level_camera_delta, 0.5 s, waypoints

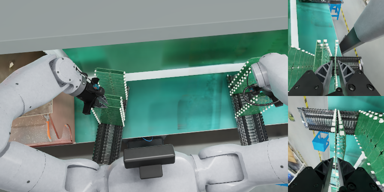R 512 835 182, 50 86 -10, -14 19 97, 7. L -153 833 139, 47 85 -25, -13 -21 -97, 12. Camera 1117, 0 98 21, 100 0 0

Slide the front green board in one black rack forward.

R500502499500500500500 L500503498499500500499
